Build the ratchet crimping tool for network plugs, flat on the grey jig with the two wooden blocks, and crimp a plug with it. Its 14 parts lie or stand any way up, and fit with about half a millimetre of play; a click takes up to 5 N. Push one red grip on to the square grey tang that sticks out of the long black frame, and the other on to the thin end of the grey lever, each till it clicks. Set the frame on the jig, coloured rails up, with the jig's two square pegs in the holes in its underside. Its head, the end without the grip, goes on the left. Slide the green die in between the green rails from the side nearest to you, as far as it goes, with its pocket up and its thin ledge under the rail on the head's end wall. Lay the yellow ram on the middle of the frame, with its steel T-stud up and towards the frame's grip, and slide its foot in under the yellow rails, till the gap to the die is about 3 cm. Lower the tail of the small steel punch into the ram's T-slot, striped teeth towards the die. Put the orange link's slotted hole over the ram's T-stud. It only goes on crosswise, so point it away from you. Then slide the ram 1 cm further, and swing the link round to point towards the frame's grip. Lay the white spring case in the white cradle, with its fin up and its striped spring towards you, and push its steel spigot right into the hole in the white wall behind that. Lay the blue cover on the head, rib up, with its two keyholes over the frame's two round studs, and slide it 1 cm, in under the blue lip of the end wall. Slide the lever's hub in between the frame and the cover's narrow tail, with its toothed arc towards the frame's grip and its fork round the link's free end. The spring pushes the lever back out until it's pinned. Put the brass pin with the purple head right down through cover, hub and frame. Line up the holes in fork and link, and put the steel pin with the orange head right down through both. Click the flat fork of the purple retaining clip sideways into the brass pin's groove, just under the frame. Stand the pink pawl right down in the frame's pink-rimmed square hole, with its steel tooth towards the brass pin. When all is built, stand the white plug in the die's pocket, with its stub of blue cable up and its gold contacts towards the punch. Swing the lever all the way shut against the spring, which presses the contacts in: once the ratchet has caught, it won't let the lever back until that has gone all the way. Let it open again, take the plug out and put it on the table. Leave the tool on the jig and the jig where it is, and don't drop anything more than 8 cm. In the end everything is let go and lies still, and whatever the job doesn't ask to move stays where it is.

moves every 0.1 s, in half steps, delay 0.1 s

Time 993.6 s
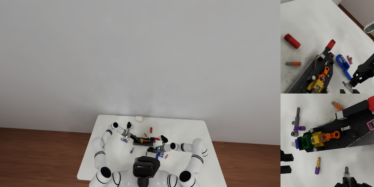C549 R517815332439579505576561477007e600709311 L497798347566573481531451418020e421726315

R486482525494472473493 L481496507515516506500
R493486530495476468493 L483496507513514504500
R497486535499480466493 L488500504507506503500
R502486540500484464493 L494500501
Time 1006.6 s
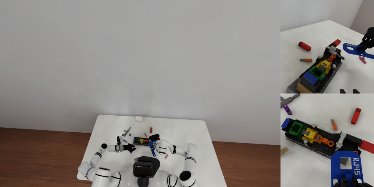C549 R530804339488596525591500541012e591729307 L485813337579559519540474412020e405744277

R462478528498462500490
R460482529500464500490
R463482532502464500490
R463484532500462502490
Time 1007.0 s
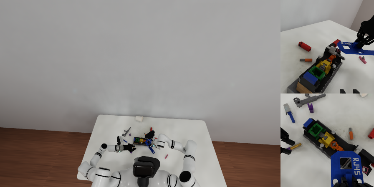C549 R523802342483597520578501563012e588725311 L485813337579559519540474412020e405744277

R463488534500462502490
R463492532502464502490
R460492531503464504490
R460496529503462506490
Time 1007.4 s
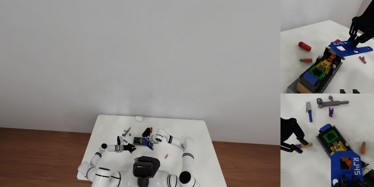C549 R516800347477596514556502582012e584721315 L485813337579559519540474412020e405744277

R460500531503464506490
R460504527503464506490
R458504527505464505490
R461508524505466505490
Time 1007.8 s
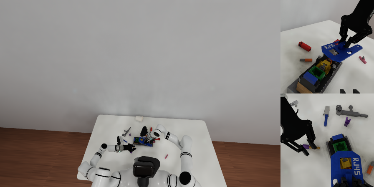C549 R508801352470595508531502595012e579720317 L485813337579559519540474412020e405744277

R465508524503470506490
R478506514503484504490
R482506511502488502490
R483510511502482502490
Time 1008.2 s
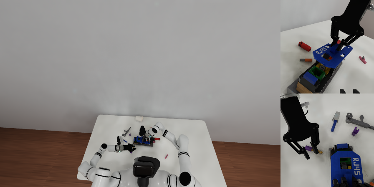C549 R503804355466594504513501599012e573720318 L485813337579559519540474412020e405744277

R488506512502490502490
R493508505
R497510505
R499514504
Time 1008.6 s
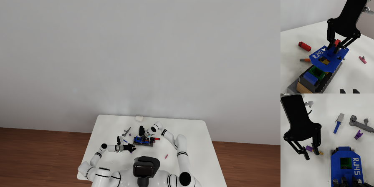C549 R502805356465594503510500599012e570721319 L485813337579559519540474412020e405744277

R501516504
R501516504
R501514504
R501508504
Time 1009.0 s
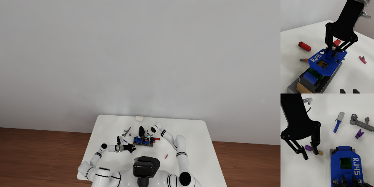C549 R501808356466594503510500599012e569722318 L485813337579559519540474412020e405744277

R500504502
R503502504
R503502504
R503500504
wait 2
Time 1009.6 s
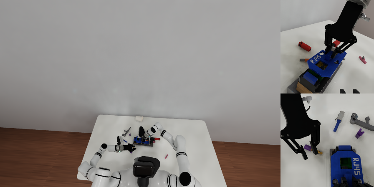C549 R502808356466594504510500599012e569722318 L485813337579559519540474412020e405744277

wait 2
R500504502
R498510502500500502490
R498514500
R500514498
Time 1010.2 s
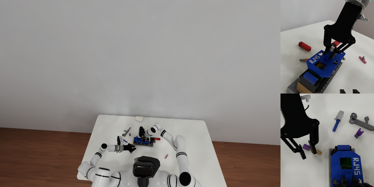C549 R502810357465594504510500599012e569723318 L485813337579559519540474412020e405744277

R500514498
R500514498
R500510500
R500504500
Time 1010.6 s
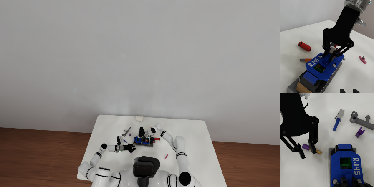C549 R501812357465594504510500599012e568724317 L485813337579559519540474412020e405744277

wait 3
R496500499
R492500499
R490500500
R488500502
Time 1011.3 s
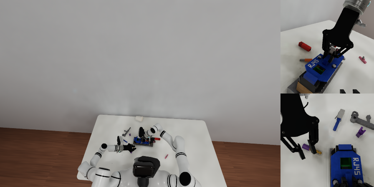C549 R501812357465594504510500599012e567724317 L485813337579559519540474412020e405744277

R488500502
R490500500
R494500499
hold
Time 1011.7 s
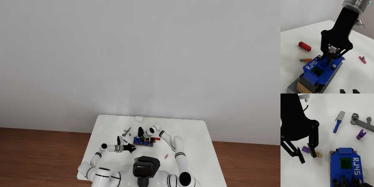C549 R499812357465594504510500599012e566724317 L485813337579559519540474412020e405744277

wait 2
R500500500500500500514
R500500500500500500508
R500490500500500500506
R500478500
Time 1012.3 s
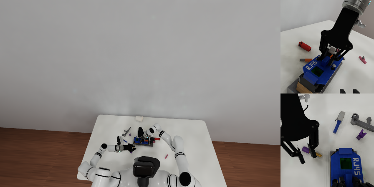C549 R498811357465594504510500599020e566723318 L485813337579559519540474412020e405744277

R502462502
R502450502
R503466504
R505488503
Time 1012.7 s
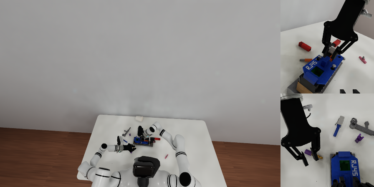C549 R498804357464593504510500599020e567721319 L485813337579559519540474412020e405744277

R504500501
hold
hold
hold
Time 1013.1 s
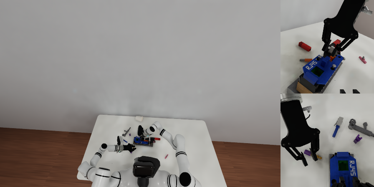C549 R498804357465594504510500599020e568720319 L485813337579559519540474412020e405744277

hold
R505498505508488499500
R508496513514474498500
R511500517515468496500
R511500520517470495500
R509500519517468495500
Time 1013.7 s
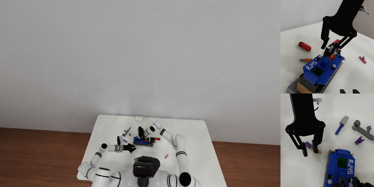C549 R500804360466594507488489599020e568719319 L485813337579559519540474412020e405744277

R509502519517468495500
R511504518517468495500
R509502521517468495500
R511504520517468493500
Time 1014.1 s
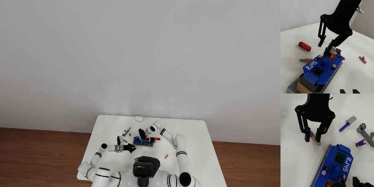C549 R502804363467594510464478590020e568719319 L485813337579559519540474412020e405744277

R511506520517468493500
R509506519517468493500
R511508518517468493500
R511508520517468491504
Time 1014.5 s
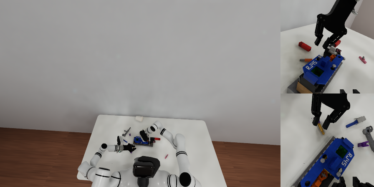C549 R504806366469594514441470575020e568718320 L485813337579559519540474412020e405744277

R511508520515468492500
R509508519515468492500
R507510517515468494500
R507510517515468492500
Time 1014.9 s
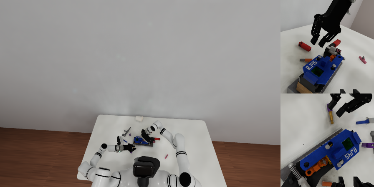C549 R506807370471594517423466554023e567718320 L485813337579559519540474412020e405744277

R509512517515468492500
R509512517517466491500
R509514517515468490500
R511518517515468490500
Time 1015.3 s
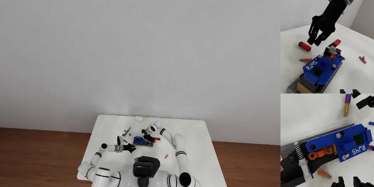C549 R508810374473594521410468530023e566719320 L485813337579559519540474412020e405744277

R507516517515468490500
R509516517515468490500
R509516517515468490500
R507518517515468490500
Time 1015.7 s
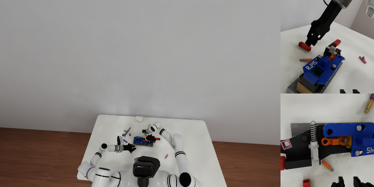C549 R510813377474594524404473503023e565720319 L485813337579559519540474412020e405744277

R509520517513468490500
R509518517512470488500
R506516515513474490500
R502512510509480493500
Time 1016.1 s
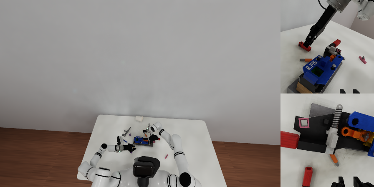C549 R511816381476593528404482479023e562721319 L485813337579559519540474412020e405744277

R503512508505486495500
R503512508505484495500
R501510508507484495500
R501510508507486495500
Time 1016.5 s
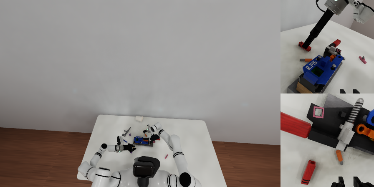C549 R513818383477593529406487467023e560722318 L485813337579559519540474412020e405744277

R503512506505486493500
R503510504503492495500
R496504501
hold
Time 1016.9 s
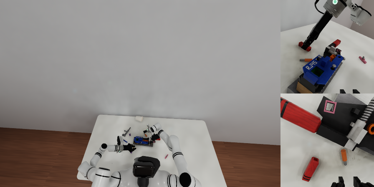C549 R513820383478593530409491461023e559723318 L485813337579559519540474412020e405744277

hold
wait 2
R507520481
R511534468
R512530472
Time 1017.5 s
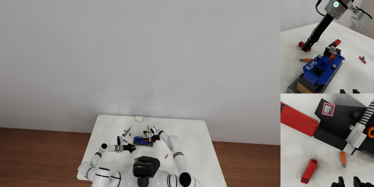C549 R513823380478593530409491461023e561724317 L485813337579559519540474412020e405744277

R510524484
R506526487
R504528485
R501518492
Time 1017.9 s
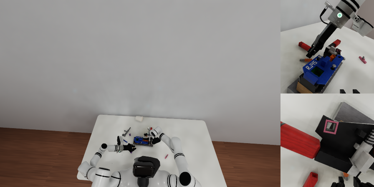C549 R515828377478593530409491461023e564727315 L485813337579559519540474412020e405744277

R500514500
R499514504
R494514503
R492512503
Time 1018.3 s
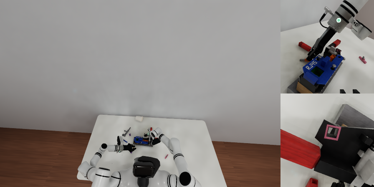C549 R515831377478593530408491461023e561729314 L485813337579559519540474412020e405744277

R493512505
R493512505
R494508503
R494504501
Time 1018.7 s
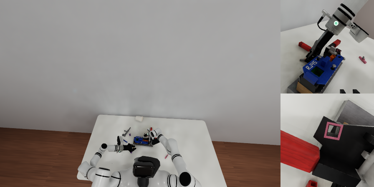C549 R514834378478593530408491461023e557729313 L485813337579559519540474412020e405744277

R496500501500500500493
R496500501500500500493
R498498500500500500494
R498498500
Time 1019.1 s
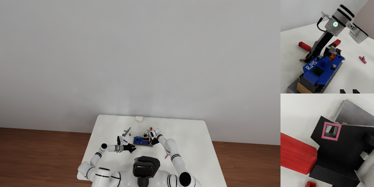C549 R514834378478593530408491461017e555730313 L485813337579559519540474412020e405744277

R500500502500500500483
R504502501500500500484
R498500500500500500489
R498500500500500500489
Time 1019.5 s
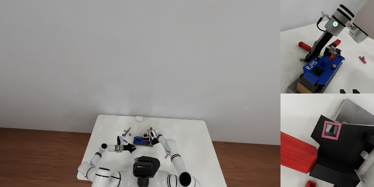C549 R514834378478593530408491461012e555730313 L485813337579559519540474412020e405744277

R500500500500500500489
hold
hold
hold
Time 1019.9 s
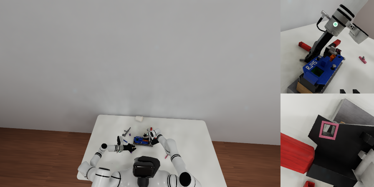C549 R513834378477593530409490461012e556729313 L485813337579559519540474412020e405744277

R502486502
R502470502
R499444494
R500424486502496500490
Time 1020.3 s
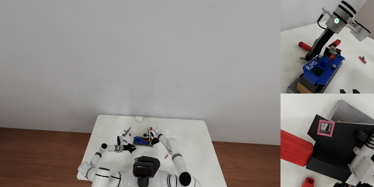C549 R513828377478593530408490462012e561727315 L485813337579559519540474412020e405744277

R491408471504490497490
R492404461503490495490
R481408446503486495490
R478414441505486495490
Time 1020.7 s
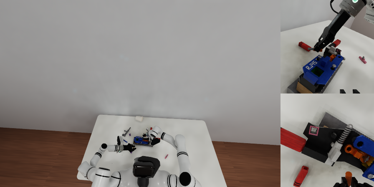C549 R509810368477593529410491456012e572719319 L485813337579559519540474412020e405744277

R476440437505486495490
R476462439505486495490
R476474439503488495490
R474494437504486497490
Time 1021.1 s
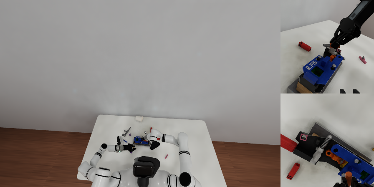C549 R505801355477593529414495449012e574714320 L485813337579559519540474412020e405744277

R474516437504486497490
R473528433504488497490
R472538440502490498490
R475548443502490498490
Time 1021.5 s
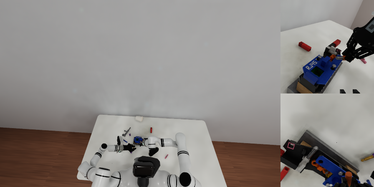C549 R500806344477592531418499443012e571718320 L485813337579559519540474412020e405744277

R477554447502490498490e476550479
R476558449500490500490e480552477
R481558456500494500490
R484548466500496500490
